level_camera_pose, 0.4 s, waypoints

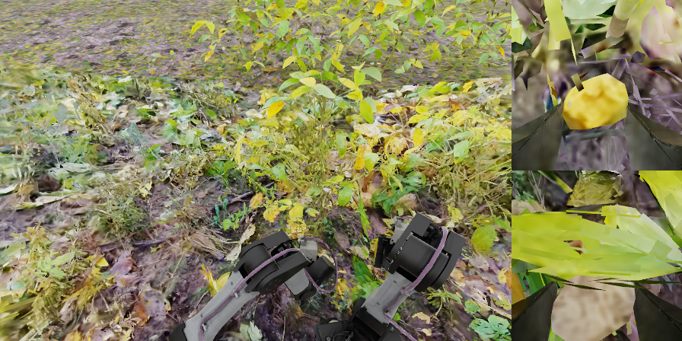R 446 888 480, 17 71 68, 97 0 -24, 58. L 169 977 487, 9 62 78, 99 -2 -10, 46. Camera 987, 0 69 72, 100 0 0
R611722370517571568597500476058 L542744372509562578599498490046

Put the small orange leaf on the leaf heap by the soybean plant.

R611722370517571568597500476051 L533734366511562578599499487040
